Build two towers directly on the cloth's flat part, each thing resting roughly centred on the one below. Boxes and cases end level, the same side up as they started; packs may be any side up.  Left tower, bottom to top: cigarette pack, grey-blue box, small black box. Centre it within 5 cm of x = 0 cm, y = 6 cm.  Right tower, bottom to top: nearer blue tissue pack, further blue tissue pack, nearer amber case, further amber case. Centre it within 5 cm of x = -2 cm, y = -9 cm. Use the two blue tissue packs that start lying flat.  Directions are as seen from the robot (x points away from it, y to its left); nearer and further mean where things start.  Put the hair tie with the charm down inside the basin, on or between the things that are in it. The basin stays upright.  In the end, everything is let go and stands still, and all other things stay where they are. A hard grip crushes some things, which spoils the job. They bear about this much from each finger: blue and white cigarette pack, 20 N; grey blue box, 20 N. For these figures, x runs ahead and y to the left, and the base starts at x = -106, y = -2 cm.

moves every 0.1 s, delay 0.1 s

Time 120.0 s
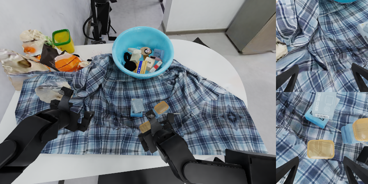C560 R510633283474583550588499548083e594597250 L442617300524574562593501464100e381574211

hold
R495504507
R491509514
R492514516500501500500
R495515513
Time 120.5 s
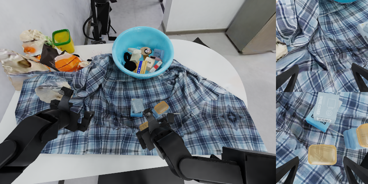C560 R507635286472582550588500548083e592598251 L442617300524574562593501464100e381574211

R499515505
R500513503
R501509501
R501508499
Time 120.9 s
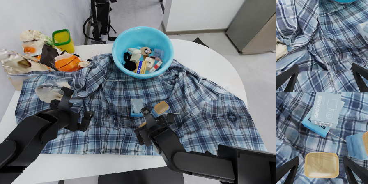C560 R506639289473582551588499547083e591598252 L442617300524574562593501464100e381574211

R500505498499500500495
R500503497498500500495
R501502498499500500495
R501502497499500500495
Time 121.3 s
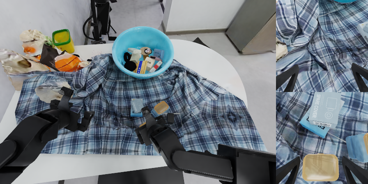C560 R506640290473582551588499547078e591598252 L442617300524574562593501464100e381574211

R501503496498501500495
R501501498499501500495
R501501499500500500495
R500501498500500500495
